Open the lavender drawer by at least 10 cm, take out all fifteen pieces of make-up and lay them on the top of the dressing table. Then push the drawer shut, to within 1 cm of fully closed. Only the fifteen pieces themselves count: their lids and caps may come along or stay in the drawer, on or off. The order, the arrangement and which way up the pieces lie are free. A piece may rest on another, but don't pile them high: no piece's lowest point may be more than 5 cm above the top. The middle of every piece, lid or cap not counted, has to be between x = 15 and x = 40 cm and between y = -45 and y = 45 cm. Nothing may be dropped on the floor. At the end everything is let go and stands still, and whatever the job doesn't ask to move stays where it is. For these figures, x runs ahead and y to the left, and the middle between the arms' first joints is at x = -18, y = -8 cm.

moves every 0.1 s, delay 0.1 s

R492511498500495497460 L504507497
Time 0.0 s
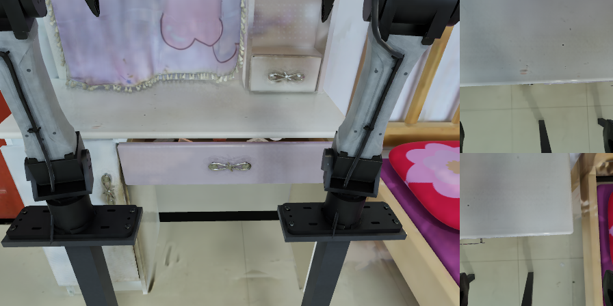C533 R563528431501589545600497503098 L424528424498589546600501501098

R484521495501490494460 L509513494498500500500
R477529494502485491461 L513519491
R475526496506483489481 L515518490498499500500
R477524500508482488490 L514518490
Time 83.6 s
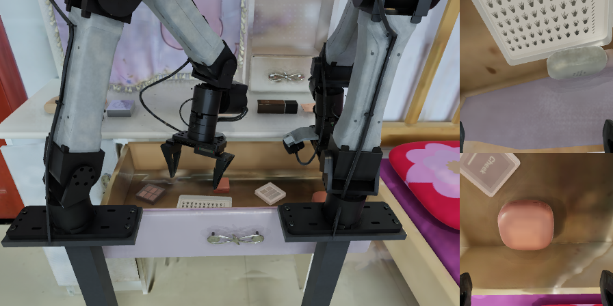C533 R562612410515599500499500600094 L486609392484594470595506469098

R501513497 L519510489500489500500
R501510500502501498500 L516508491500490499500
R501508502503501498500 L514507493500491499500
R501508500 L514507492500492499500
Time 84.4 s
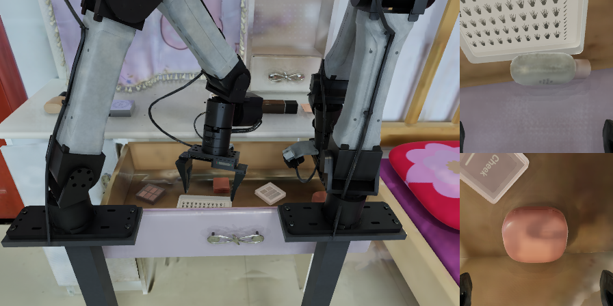C533 R563618407517599501499499600094 L494613388488594469598507482098

R500506499 L510505494499495499500
R500504500 L508504495499496499500
R500502501 L507502497500497499500
L505501497
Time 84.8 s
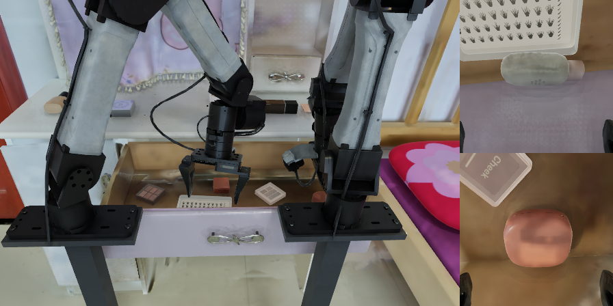C533 R563619407517599501499499600094 L495614387489594468599506485098

L504501497
L503501498
L503501498
L502501498
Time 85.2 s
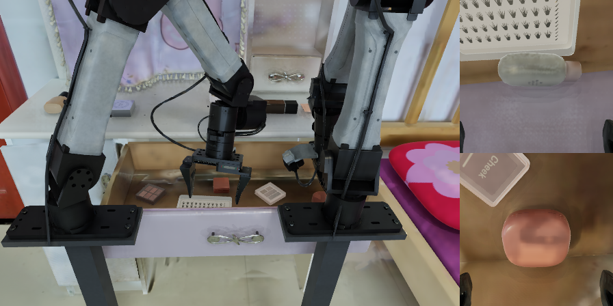C533 R563619407517598502500498600094 L496614387490594468599506486098

L501501498
hold
hold
hold
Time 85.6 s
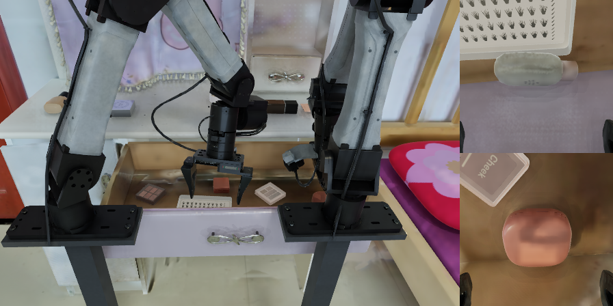C533 R563619407518598501501499600094 L496614386490594468599506486098

hold
R502511502 L500513498497501502500
R503521503 L501526497494502503500
R504528503 L502534497494502502500
R504526506 L504531498497502500500
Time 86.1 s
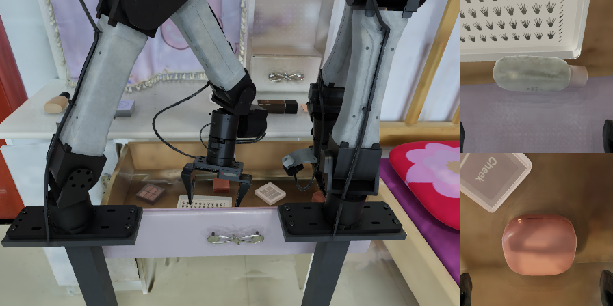C533 R563625405517598498501502600094 L495622384485591462599510486098

R505521510503499499500 L507523501499503497500
R505513511504499499500 L507514502500503497500
R504510509504499499500 L505512501500502497500
R504509507504499500500 L504511500501502497500
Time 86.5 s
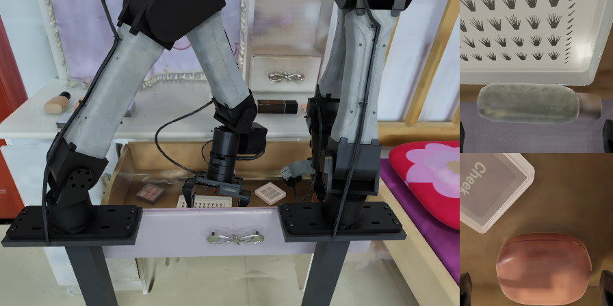C533 R564631407518598499501501600094 L495628384485591461598510486098

R503510504 L503511499501502497500
R503509501 L500511497
R502508502 L498510497
R502507501 L499509498
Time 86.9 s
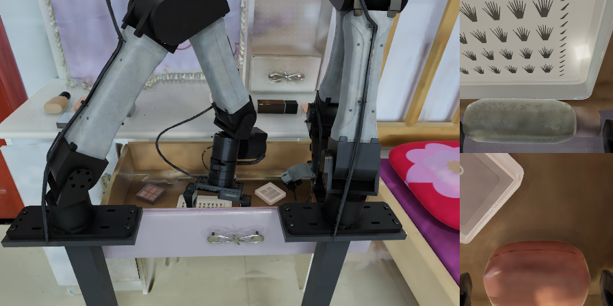C533 R564634407518598500501499600094 L496631383486592462599509485098

R502507500 L499509498
R502507500 L499508497
R502504501 L498506498
R502502501 L499503498
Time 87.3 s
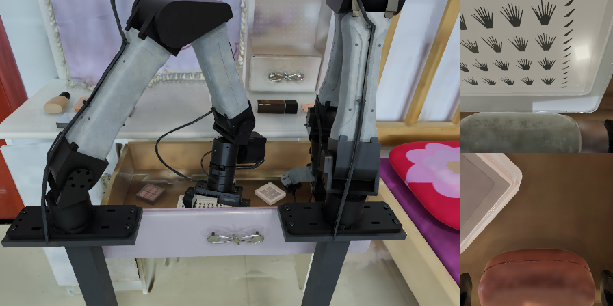C533 R564636407518598501501499600094 L496634383487592462599508485098

hold
hold
hold
L498500499
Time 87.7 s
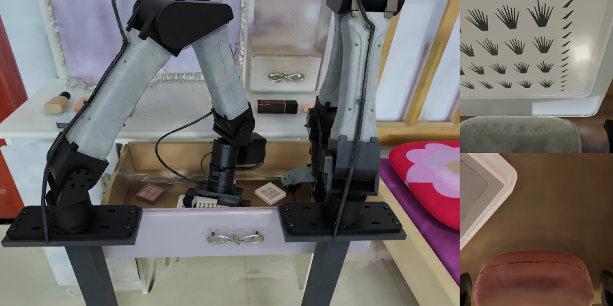C533 R565636407518598502501498600094 L496634383487592463599508485098

L498500499
hold
hold
hold
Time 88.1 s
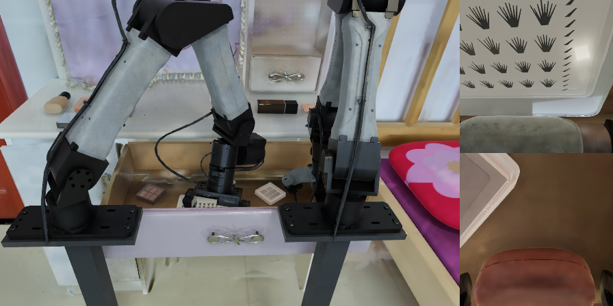C533 R565636407518598501500499600094 L496634383487592462599508485098

hold
R500500500500500500460 L499500500499501500480
R500500500500500500460 L499500500499500500480
R500500500500500500478 L499500500499500500489
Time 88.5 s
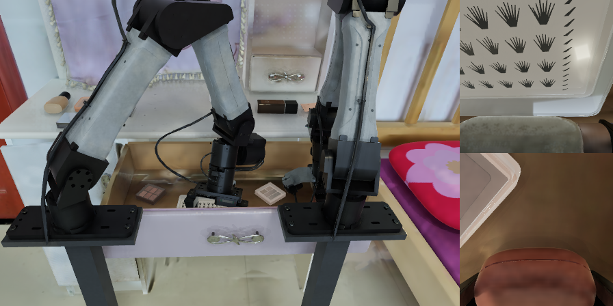C533 R565636407518598501500499600069 L496634382487592462598507484086

R500500500500500500484 L499500500500500501493
R500500500500500500484 L500500500500500501493
R500500500500500500483 L500500500500500501493
R498495500 L500487507
R495489499 L501474513
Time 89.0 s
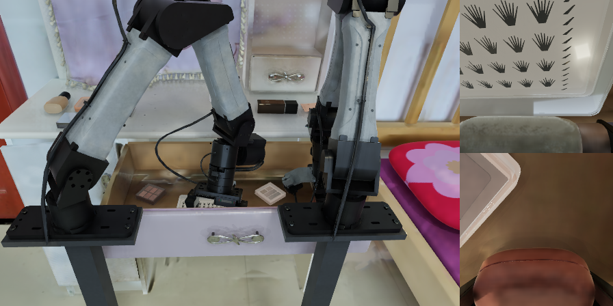C533 R565636407518598501500499600069 L496634382486591462598508483086

R493483499 L500461518
R491477500 L499452523
R492481500 L499455521
R492483498 L489457518502504499490
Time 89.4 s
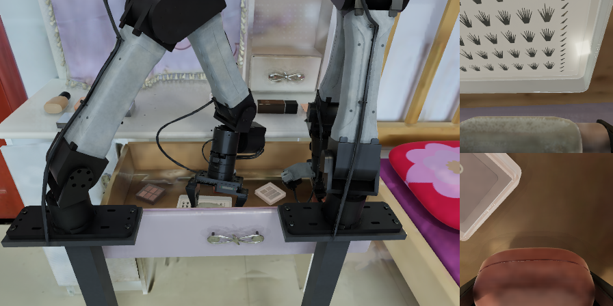C533 R563631408518598503499497600069 L496625388487591461598507484086

R492483497 L478460514501508500490
R491481499 L471457514501510500490
R493484502 L478465512502508500490
R493484504 L476466511502509499490
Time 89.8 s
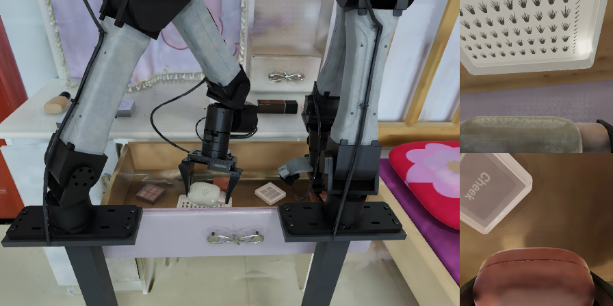C533 R561627407518598502499499600069 L490615392485591461598507479086

R492483505500501500490 L472466510501510500490
R490479508500500500490 L468461513502511499490
R492482508 L473466511502509500490
R491482507500500500490 L472466510502510500490
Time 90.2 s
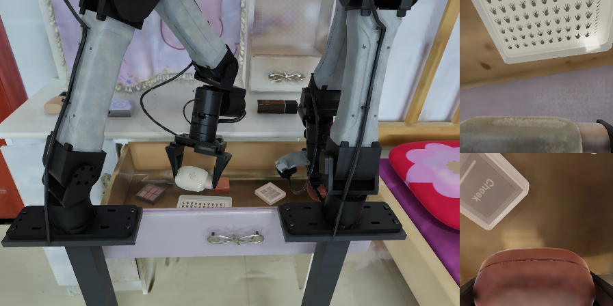C533 R559623408518598502498499600069 L483607396484591462596505472086

R490481505 L470466510501511500490
R487477508500499500490 L466462514502512499490
R490480508 L473467513503510499490
R489480508501500500490 L473468514503511499490
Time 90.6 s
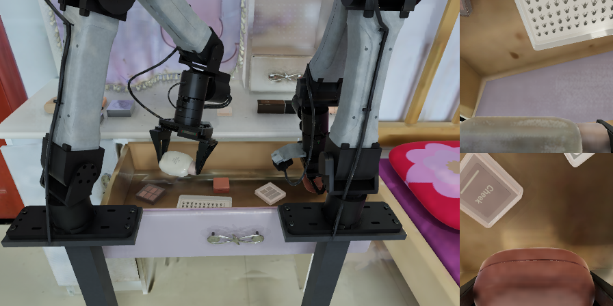C533 R556619410518598502495499600069 L474599398481591462593505465086

R489479506500500500490 L470469516503512499490
R487476509500499500490 L464468518503512499490
R484470513501499500490 L460468520503513499490
R482467513501499500490 L459470520503514499490
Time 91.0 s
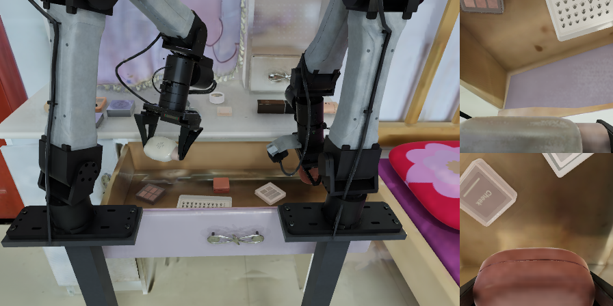C533 R553614413518598502493499600069 L465593403479591464590503457086

R481465512500498500490 L458474520503515499490
R481465511500498500490 L457477520503515499490
R481467512 L456480521504515500490
R480467512499499499490 L456483522504515500490
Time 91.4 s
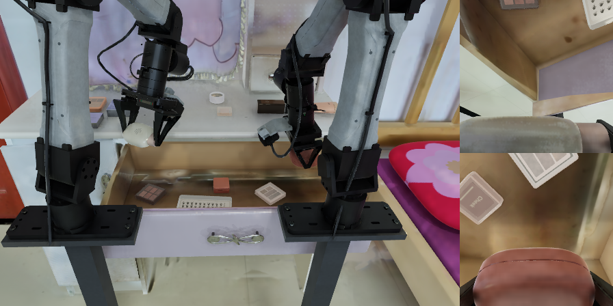C533 R547605418518598504489498599069 L453589408478591465586501448086

R480469515499498499490 L456485523505515500490
R480471515499498499490 L456486524505515500490
R481476515498498499490 L457486525505515500490
R481478515497498499490 L457487527505515500490
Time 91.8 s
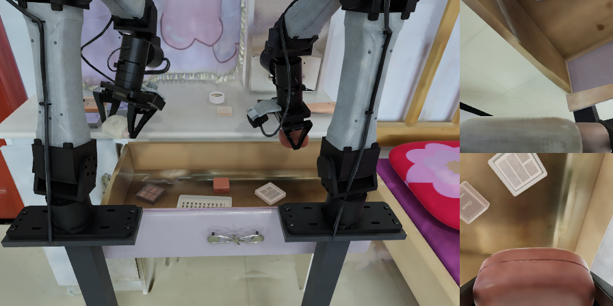C533 R539596426518598506484497599069 L438587414476591467579499439086

R482481515 L457489528505515500490
R484482514498499500490 L456492528505514500490
R485485512498499500490 L456494528504514501490
R486486512499499500490 L456494528504514501490
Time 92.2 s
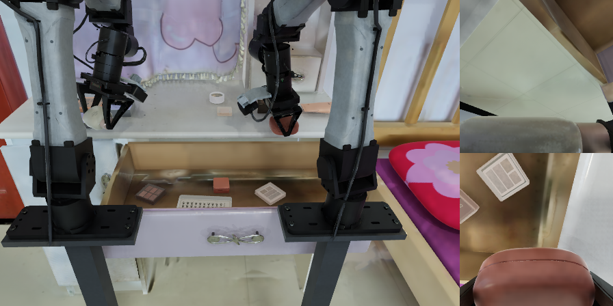C533 R535592431518598505482498598069 L427586419475592470574498433086

R486487513499498499490 L456493529504515501490
R486488514 L455493529504515501490
R485488514499499500490 L455493528504514502490
R486488515499499500490 L455493528504514502490
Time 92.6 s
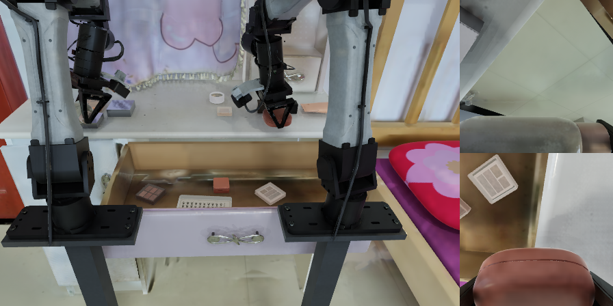C533 R531590437518598505480499598069 L414585426474593473566497425086

R486488514499498500490 L455492528504514502490
R486488514 L454492528504514502490
R485489514500498500490 L454492528504513502490
R485489514500498500490 L454492527504513502490
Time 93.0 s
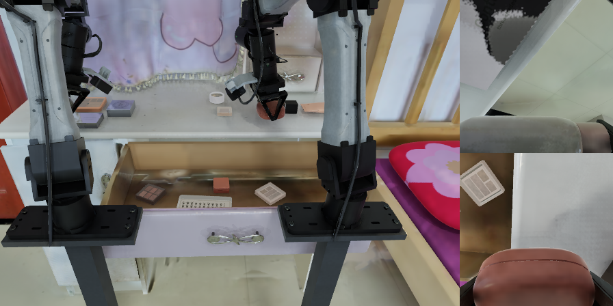C533 R528588443518598505478498598069 L401585432473593476558496419086

R485491514499497500490 L454491527504513502490
R485493514499497499490 L454491526504513503490
R486499513499497499490 L454490526504513503490
R487504511499497499490 L454491526503513503490
